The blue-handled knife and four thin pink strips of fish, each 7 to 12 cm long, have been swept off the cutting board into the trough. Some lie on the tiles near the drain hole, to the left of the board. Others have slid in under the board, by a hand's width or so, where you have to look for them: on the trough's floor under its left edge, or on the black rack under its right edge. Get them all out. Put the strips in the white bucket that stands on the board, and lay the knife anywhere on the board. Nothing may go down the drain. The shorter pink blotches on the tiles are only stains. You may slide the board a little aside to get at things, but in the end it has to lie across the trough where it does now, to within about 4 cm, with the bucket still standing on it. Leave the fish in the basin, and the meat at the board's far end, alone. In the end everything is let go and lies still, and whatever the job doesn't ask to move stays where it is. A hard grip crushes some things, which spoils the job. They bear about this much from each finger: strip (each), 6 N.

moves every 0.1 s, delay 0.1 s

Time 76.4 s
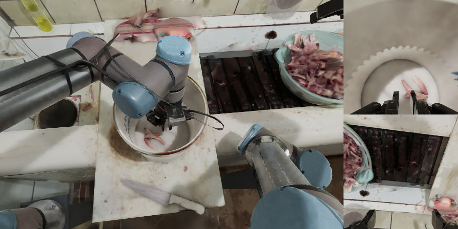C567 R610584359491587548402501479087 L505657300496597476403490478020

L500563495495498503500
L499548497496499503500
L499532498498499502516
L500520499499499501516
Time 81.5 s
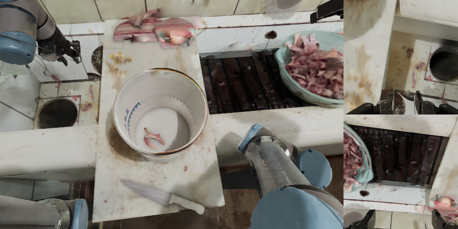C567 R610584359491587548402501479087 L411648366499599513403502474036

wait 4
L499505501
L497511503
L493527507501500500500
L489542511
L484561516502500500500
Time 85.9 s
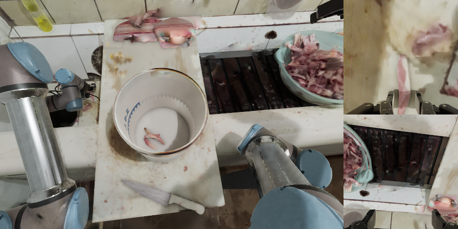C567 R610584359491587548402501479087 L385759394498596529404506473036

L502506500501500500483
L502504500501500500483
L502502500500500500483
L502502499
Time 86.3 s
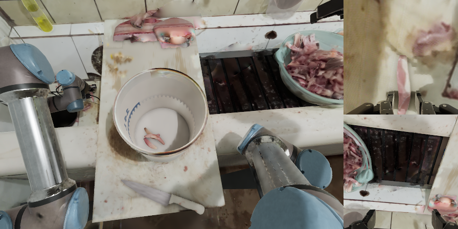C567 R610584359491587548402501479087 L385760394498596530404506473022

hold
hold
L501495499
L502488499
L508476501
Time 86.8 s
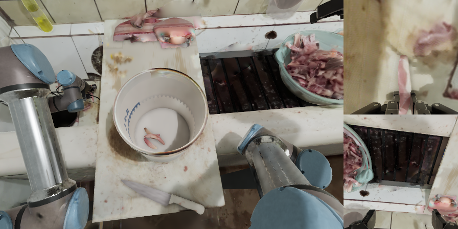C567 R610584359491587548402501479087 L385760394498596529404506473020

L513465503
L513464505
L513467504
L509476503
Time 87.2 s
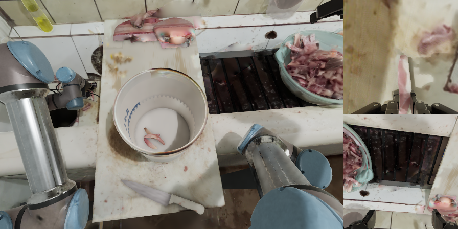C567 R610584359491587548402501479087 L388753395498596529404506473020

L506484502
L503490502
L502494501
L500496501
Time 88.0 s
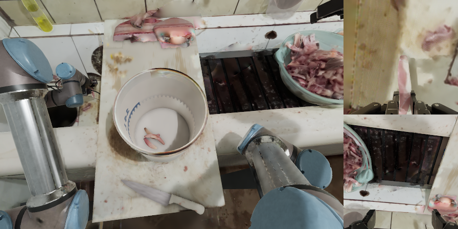C567 R610584359491587548402501479087 L390749395498596529404506473020

L499502500
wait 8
L500493497
L500487495498500500500
L499469489495501500500
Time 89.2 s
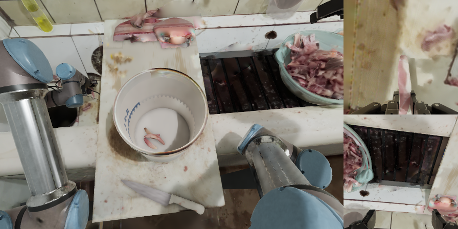C567 R610584359491587548402501479087 L390749395498596529404506473020

L498452484492501500500
L496432476489501500500
L496417470486501500500
L498406464485501500500
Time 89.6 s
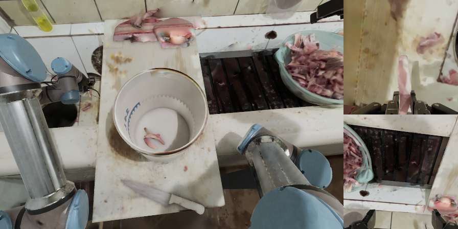C567 R610584359491587548402501479087 L389737391498598522404504474020

L501400461484501500500
L508398458485501500500
L514397456486501500500
L523399454488501500500
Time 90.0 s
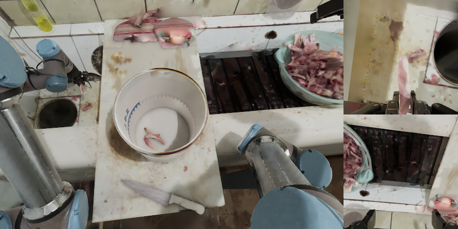C567 R610584359491587548402501479087 L389713382498600509403501474020

L531402452490501500500
L540406451492500500500
L547409450494500500500
L553413450495500500500
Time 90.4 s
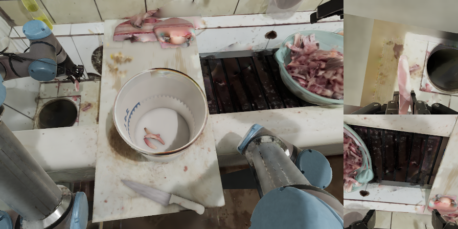C567 R610584359491587548402501479087 L397690371498600501403499474020

L557416450496500500500
L560418450
L561420449
L562420449498500501500
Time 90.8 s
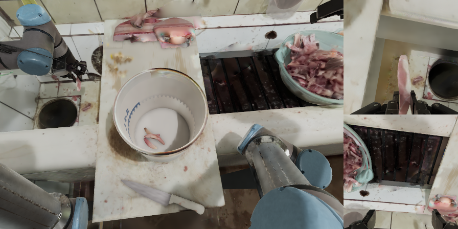C567 R610584359491587548402501479087 L411670360499600498403498474020

L562420449
L562420449
L562420450498500500500
L562420450
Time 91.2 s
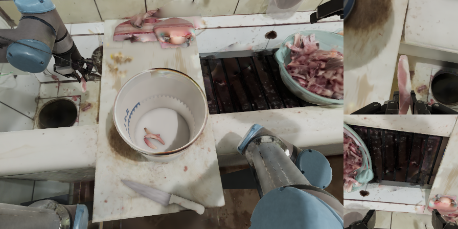C567 R610584359491587548402501479087 L426651348498600497403497474020

L563420450
L563419450498500500500
L563419450
L563419450
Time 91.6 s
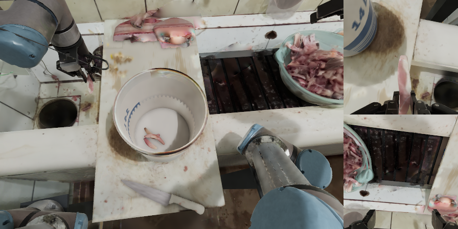C567 R610584359491587548402501479087 L441632336498600495403497474020

L562419450498500500500
L563420449
L563421449
L570433448498500500500
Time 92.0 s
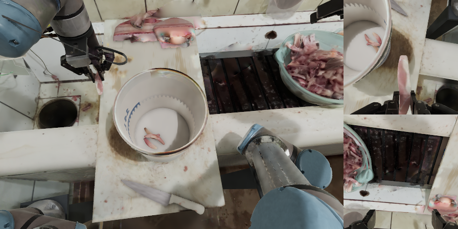C567 R610584359491587548402501479087 L456613325498600493403496474020

L577445447498500500500
L583475451497501501500
L588502455496501501500
L586531462496501501500
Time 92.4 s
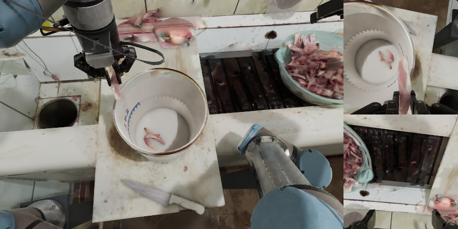C567 R610584359491587548402501479087 L475602313498600491403496474020

L582552467496502501500
L573570472495501501500
L564583475494501501500
L550593477493501500500
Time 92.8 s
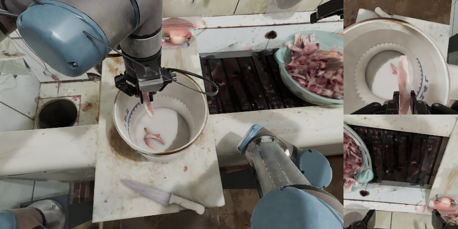C567 R610584359491587548402501479087 L494615306497599488403494476020

L538600479492500500500
L527605481492500500500
L518608483491499500500
L512606486491499501500
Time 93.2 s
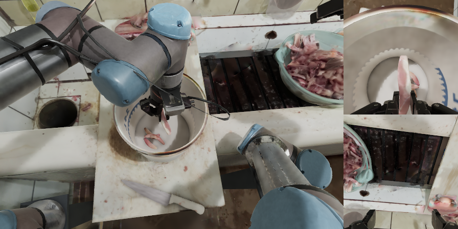C567 R610584359491587548402501479087 L503639302497598481403492476020

L507603488491498502500
L504590490492498503500
L502579492493498503500
L501560494495498503500
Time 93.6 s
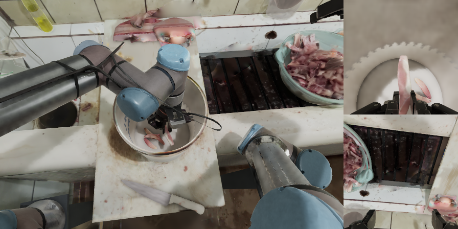C567 R610584359491587548402501479087 L505663300496597474404489475020

L500545496496499503500
L500529497498499502517
L500518498499500501517
L500510498499500501517
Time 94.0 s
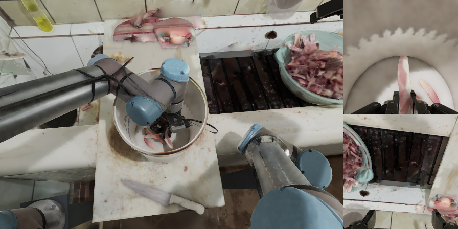C567 R610584359491587548402501479087 L505673299494596472404487474020

L500506498500500501517
L500503498
L500502498
hold
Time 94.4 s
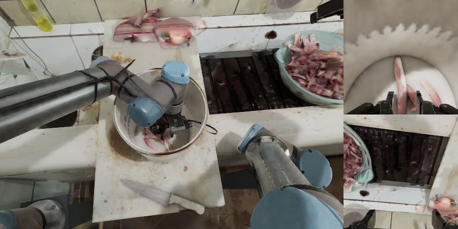C567 R610584359491587548402501479087 L505674299494596472404486474037

hold
hold
hold
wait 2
R497506500499498499472 L499493498499500499500
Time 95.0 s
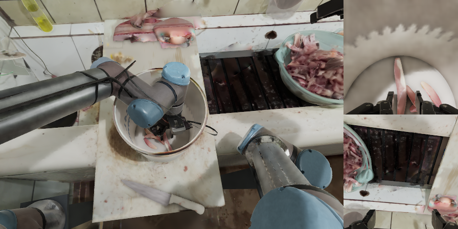C567 R610584359491587548402501479087 L505674299493596472404486474037

R495512500499496499472 L498487496497499499500
R486529499497489497472 L497468490495498498500
R479545498496483495490 L495451485493497497500
R470565497494476493487 L494429485496498496524
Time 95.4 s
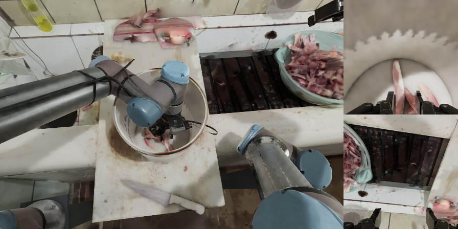C567 R608588359490588546403502474059 L504670297494595469404486474037

R463580496493471491500 L492412485499499496524
R458591496492467490500 L489400493506502497524
R455597495492464489500 L487393501513504498523
R454600495491463489500 L480392511517506498509
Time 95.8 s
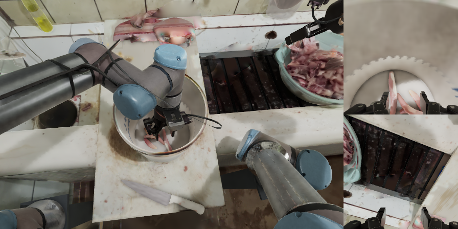C567 R599607359486592538413507451059 L502649294497595469404488474061

R453601494491462488500 L474393518519508498500
R453601494491462488500 L463399525517510498500
R453602494491462488500 L452404531513511497500
R452602493491462488500 L439414536509513496500
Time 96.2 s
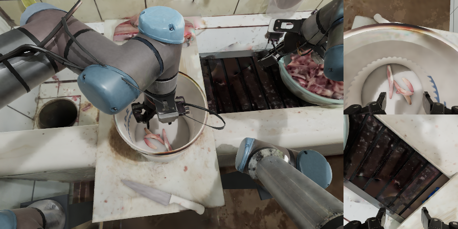C567 R588631358485595526433510426059 L496625299497599484402493480061

R452602493491463488500 L430423540506515496500
R453602493491463488500 L419442543504520495500
R453602493491463489500 L411458544503525495500
R453602493491462489500 L406482544503531496500
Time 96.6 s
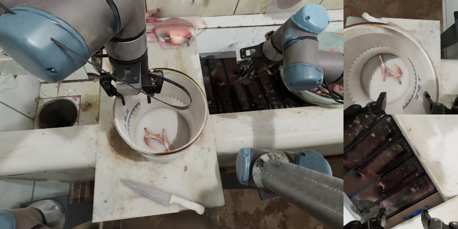C567 R577656357489598514460509409059 L478608309499599489400498493061

R454601492491462489500 L402501544504536496500
R457595492492464489500 L401517542504539497500
R460589492492466490500 L401527542504541497500
R461571492494473492500 L402535540504543497500
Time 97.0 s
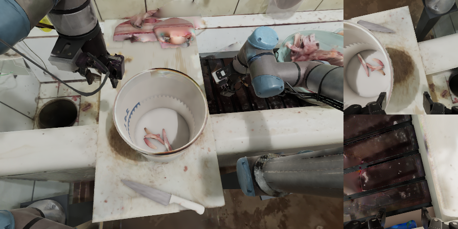C567 R566679355495600504491504400059 L455609319499600492403501524061

R462554493495479494500 L403541539504544497500
R466535495497486496500 L407549537504545497500
R470520496498492497500 L410556535504545498500
R475511497499496499500 L416565532504546498500
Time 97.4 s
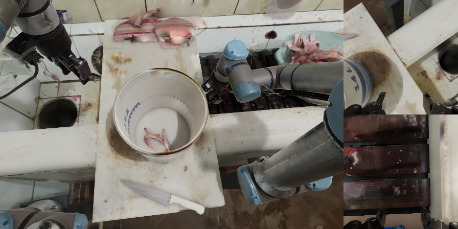C567 R557692354499600500508500400059 L432619329499600495418502557061

R479505498 L421573529503546498500
R480502498 L429582526502546499500
R478501499 L436589523502545499500
R475500498 L445591519502543499500
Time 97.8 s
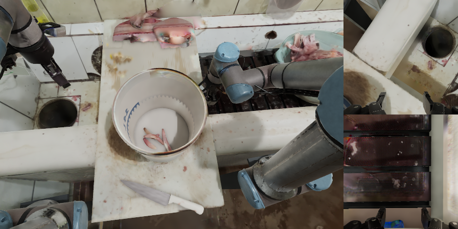C567 R553693353500600500509500400059 L414637336500600498446501584061

R475500498 L451591516502541499500
R474500498 L460582512501535500500
R474500498 L466572510501531500500
R474500498 L475555507501523500500
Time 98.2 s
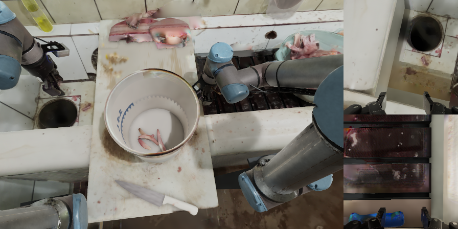C567 R547693353500600500509500400059 L403658340500600500476500597061

R474500498 L481541505500517500500
R476500498 L487526503500511500500
R478500498 L492515502500506500500
R483500498 L496508501500503500500
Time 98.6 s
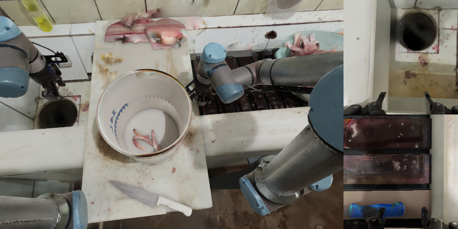C567 R542693352500600500509500400059 L399668341500600500489500599061

R488500499 L498504501
R493500499 L499502501
R495500500
R497500500
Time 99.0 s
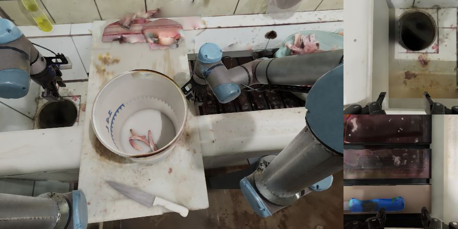C567 R539693352500600500509500400059 L398669341500600500491500600061

R498500500
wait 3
R504500503
R509500507
R517503515496495509519
R524506522492491517519
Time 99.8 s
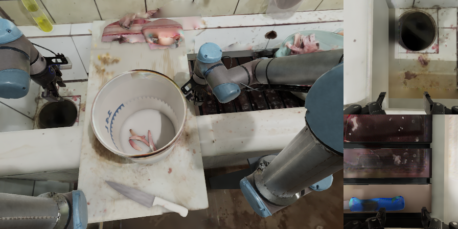C567 R540693353499600499510499400059 L398669342500600500491500600061

R523510524488486526519
R520512524484483533518
R515514523483480537500
R509514523482479539500
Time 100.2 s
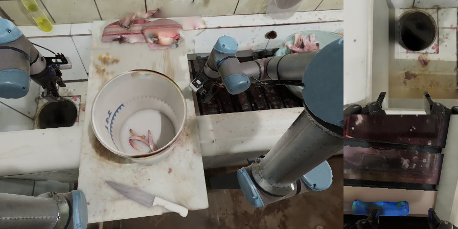C567 R545696358478597486523491403078 L398669342500600500490500600061

R502514523483478540500
R495515523483477541500
R487515522484476541500
R479516522485475540500
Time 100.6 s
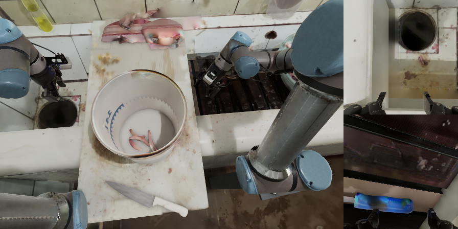C567 R545700363453581465545488411078 L398669342500600500490500600061

R475516520487476537500
R472515518488478533500
R476513514491483526500
R480510510493487520500
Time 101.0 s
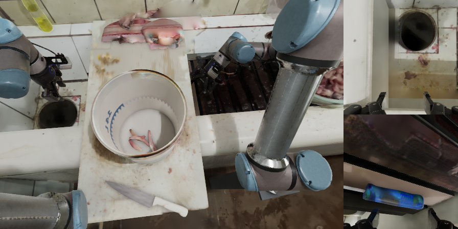C567 R538703368441560447564495423078 L398669342500600500490500600061

R486507506496491513500
R492504503498495508500
R496502502499497504500
R498501501
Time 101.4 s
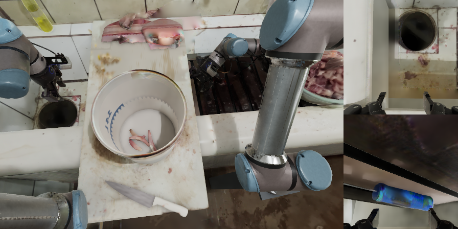C567 R535705369439552440570500428078 L398669342500600500490500600061

hold
hold
hold
hold
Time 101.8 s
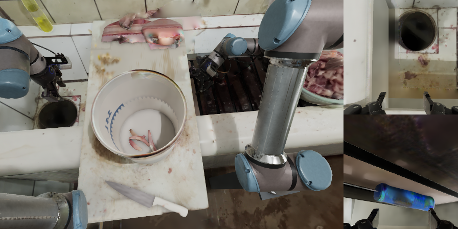C567 R535705370439551440570500429078 L398669342500600500490500600061

hold
R499504497500498500500
R498508494499497500500
R496512490500491501500
R495516487500486502500
R496514489502481503500
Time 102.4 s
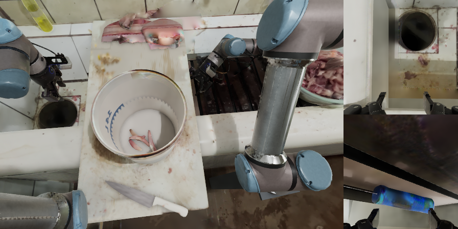C567 R534707368441551437573500432078 L398669342500600500490500600061

R498512491503477504500
R500509493505475504500
R501506495505473504500
R501505496506473504500
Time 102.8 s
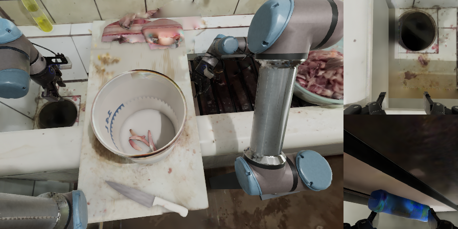C567 R534710366453551428585505447078 L398669342500600500490500600061

R501504497506474504500
R501503498505478503500
R501502499504483502500
R501502499502489502500
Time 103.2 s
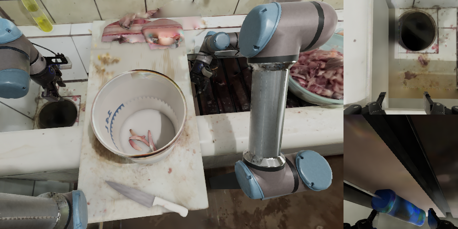C567 R534711365466553422594509466078 L398669342500600500490500600061

R501501500501493501500
R501501500501496501460
R500501500500498500460
R500501500500499500460
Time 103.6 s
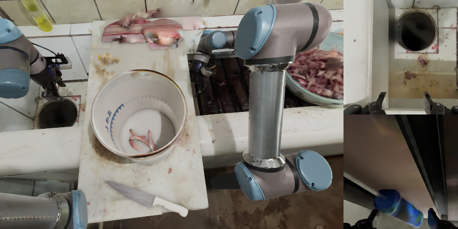C567 R534711365470554421595511471078 L398669342500600500491500600061

hold
R500501500500500500460
R500500500500500500460
R500500500500501500462
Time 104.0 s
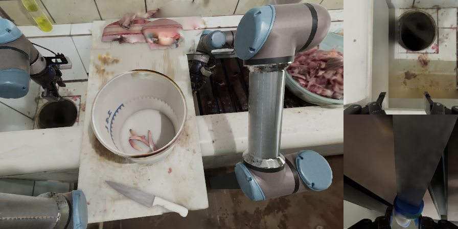C567 R534711365471554421595510472038 L398669342500600500491500600061

R500500500500501500462
R500500500500501500469
R500500500500500500469
R506499501500501500469
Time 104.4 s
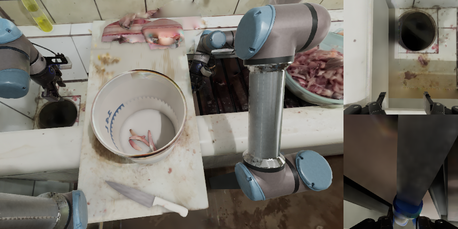C567 R534711365470554421595510471031 L398669342500600500491500600061

R513497501
R526494502500505500490
R537491504501508500490
R539480504501510500490
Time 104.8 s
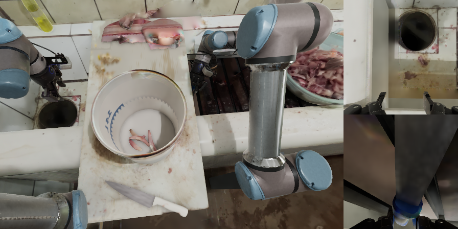C567 R538711365469554422595510469031 L398669342500600500491500600061

R539470504501511500490
R531469503500510500490
R524471503500508500490
R515479501500506500490
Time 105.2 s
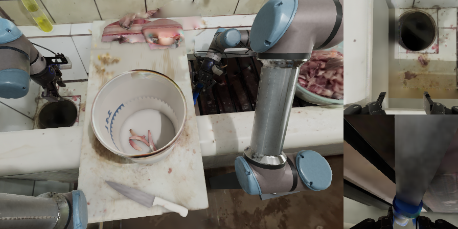C567 R546705366462554425592511461031 L398669342500600500491500600061

R509486501500503500490
R505492500
R503495500
R501497500
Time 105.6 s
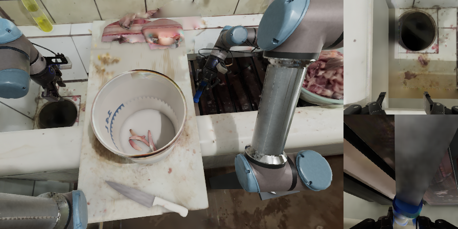C567 R548702366460554426591511459031 L398669342500600500491500600061

R501498500
R501498500
hold
hold
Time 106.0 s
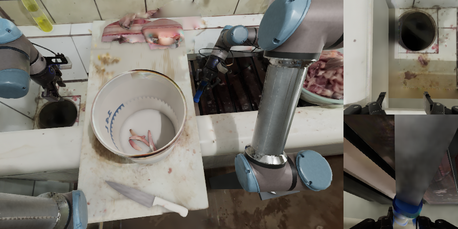C567 R549701366460554426591511459031 L398669342500600500491500600061

hold
hold
hold
R501494500500501500514
R503488500
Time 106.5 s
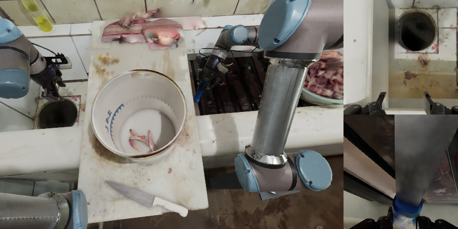C567 R549701366460554426591511459031 L398669342500600500491500600061

R506468499500503499500
R508451498501505499500
R499431496501507499496
R490417495501508499486
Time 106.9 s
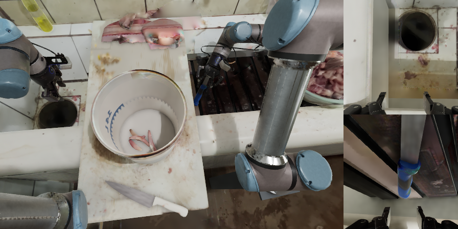C567 R550693366458555427589510457045 L398669342500600500491500600061

R464421493501508499486
R441430492500507499486
R418451492500505500500
R404469493500504500500
